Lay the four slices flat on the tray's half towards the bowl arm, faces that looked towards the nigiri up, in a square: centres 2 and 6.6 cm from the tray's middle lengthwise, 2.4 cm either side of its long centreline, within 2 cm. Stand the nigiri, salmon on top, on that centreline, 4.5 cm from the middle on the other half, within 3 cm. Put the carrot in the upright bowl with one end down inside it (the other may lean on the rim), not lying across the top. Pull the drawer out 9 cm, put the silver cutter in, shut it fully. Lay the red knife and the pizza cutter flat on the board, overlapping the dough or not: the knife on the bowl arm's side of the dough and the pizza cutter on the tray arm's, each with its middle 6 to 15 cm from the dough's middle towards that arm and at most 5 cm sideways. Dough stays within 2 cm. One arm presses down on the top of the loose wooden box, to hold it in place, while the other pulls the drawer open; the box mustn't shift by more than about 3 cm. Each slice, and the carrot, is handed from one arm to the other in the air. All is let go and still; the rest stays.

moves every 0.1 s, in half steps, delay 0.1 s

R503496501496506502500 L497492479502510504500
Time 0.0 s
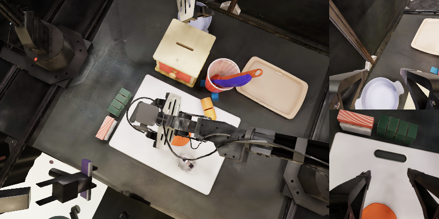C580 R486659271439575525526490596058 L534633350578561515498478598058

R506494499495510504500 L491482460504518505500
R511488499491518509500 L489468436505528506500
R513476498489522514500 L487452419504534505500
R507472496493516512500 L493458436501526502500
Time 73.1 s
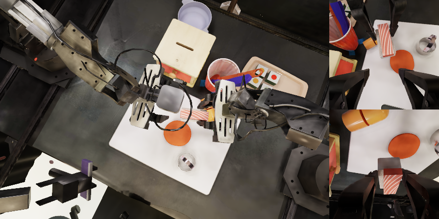C580 R527648273458591504492500400035 L503641276556582492529490595050

R556484491500486500490 L498512510513512509500
R557488494497486499490 L500516513513510509500
R568488493497482499490 L501520515516512510500
R581486496497480499490 L501522515520516513500
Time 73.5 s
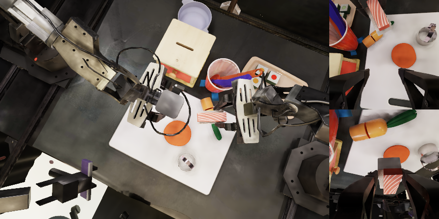C580 R538645271459591499504501400035 L502641277552585494539483591050

R564490498497486499490 L502520513516512510500
R563494500499486498490 L500520513516512510500
R570498501499482498490 L500522513517514512500
R581498507497480499490 L500522518520516513500
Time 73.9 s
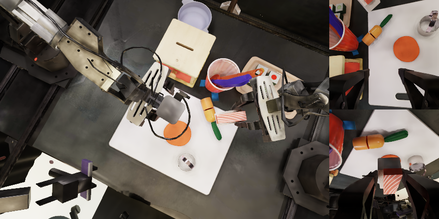C580 R550642271459591494516501401035 L502642278547588497548477584050

R563502505497486499490 L501520515514510511500
R561506510497486499490 L500518513516512510500
R564510513497482499490 L500520513519514511500
R578512522496480497490 L499522516521518512500
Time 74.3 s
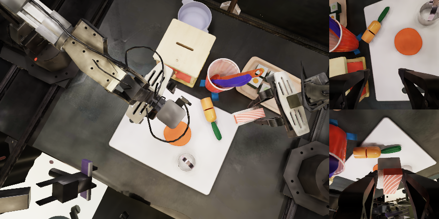C580 R561642273461591490528501404035 L501644280543590502557472577050

R556510515496488497490 L502520513513512509500
R553516517496486497490 L500518513513510509500
R558524523496480497490 L501518515517512512500
R571528532496480497490 L502520517520516513500
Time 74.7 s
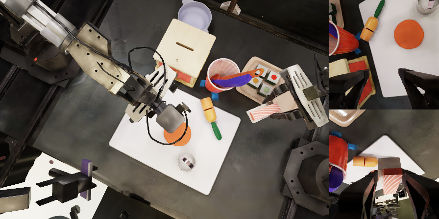C580 R572643277463592485539501408035 L501645282539592506566468568050

R555522526497488499490 L501520515516512510500
R551522531497486499490 L500520513516512510500
R552526537497480499490 L501518515519514511500
R562530545497480499490 L500520518521516512500
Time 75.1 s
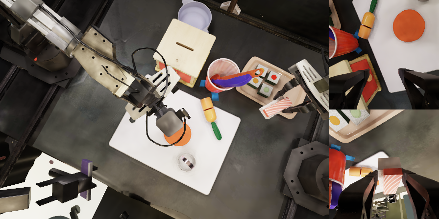C580 R582647281465592480549500413035 L501646284535593511573465558050

R547522537497486499490 L500518513515512508500
R545524538499486498490 L500516513515514508500
R548530543499480498490 L502518513519516511500
R558534550499478498490 L501518515520516513500
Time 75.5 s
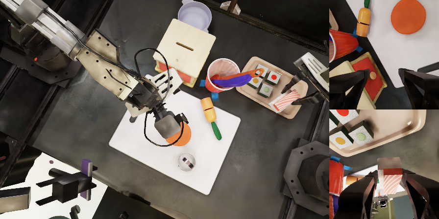C580 R591652288469592475559499419035 L501647286532593517580464548050

R545528538499486498490 L499516512516512510500
R542530540500486500490 L499516512516514510500
R542538544500482500490 L500518513519518511500
R548544548500482500490 L498520514521520512500
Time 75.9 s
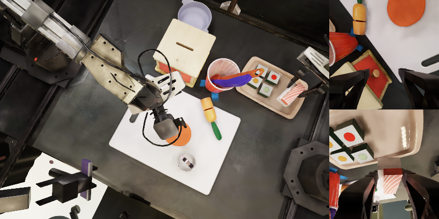C580 R599658294472592471568498427035 L501648288529593523586464536050

R532550533502490499490 L498520514527524514500
R516556519 L499520516530528516500
R504556509 L498520519533530517500
R501556502 L499520521533530517500
